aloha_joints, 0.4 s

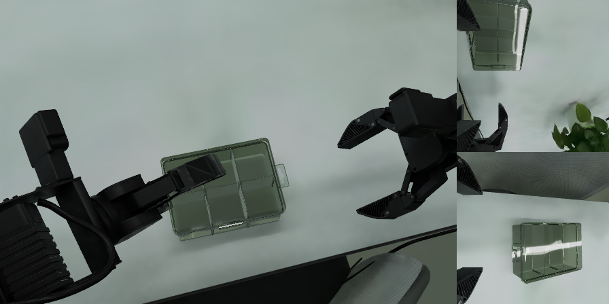R joints -51 -75 80 -108 -31 10 44, 371 -207 98, 3 61 -79, 100 -5 0, 92. L joints -13 37 -28 -117 120 40 44, 390 -6 175, 34 -72 -60, -2 -64 76, 108. Camera 149 19 845, 37 -9 -93, -24 -97 0
[-0.219, 0.646, -0.488, -2.042, 2.096, 0.698, 0.765, 1.00, -0.891, -1.306, 1.392, -1.879, -0.549, 0.174, 0.767, 0.85]

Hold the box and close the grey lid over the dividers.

[-0.220, 0.647, -0.484, -2.047, 2.098, 0.699, 0.765, 1.00, -0.890, -1.308, 1.392, -1.879, -0.549, 0.171, 0.766, 1.00]
